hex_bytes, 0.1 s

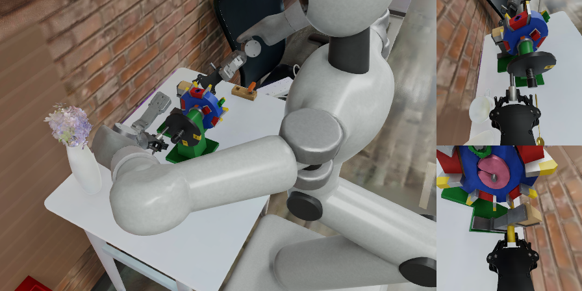R -87 888 1073, -77 50 -39, -62 -71 33, 20. L -191 838 798, 19 68 71, 86 24 -45, 22. Camera 983, 0 73 68, 100 0 0

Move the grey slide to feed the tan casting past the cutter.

7FC806804800800800FFF80A7FE7F7800800800FFF
